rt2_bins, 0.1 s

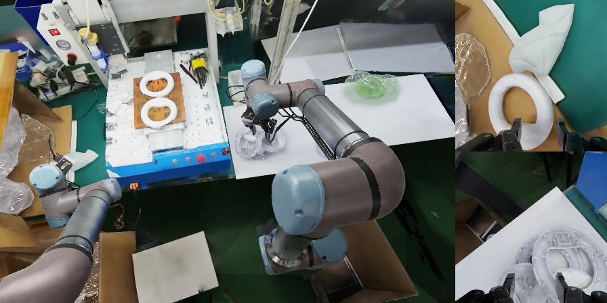R 455 -372 130, -28 -5 -96, 82 51 -26, 52. L 710 416 74, 44 29 -85, -74 -42 -53, 45. Camera 93 -1 1033, 36 -22 -91, -51 -86 0

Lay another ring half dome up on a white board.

0 128 128 128 128 128 127 103 128 128 128 128 128 128 122
